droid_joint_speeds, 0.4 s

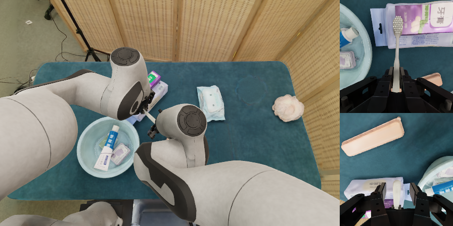R joints 31 -11 10 -161 30 173 100, 363 24 176, 27 29 -92, -74 67 -1, 42. L joints -9 -4 -12 -145 -2 140 -112, 426 89 170, 0 0 -100, 74 -68 0, 10. Camera 140 -24 854, 37 1 -93, 3 -100 0

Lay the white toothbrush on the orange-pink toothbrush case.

[0.05, 0.08, -0.03, 0.03, 0.09, 0.06, -0.08, 0.51, 0.00, 0.00, 0.00, 0.00, 0.00, 0.00, 0.00, 1.00]
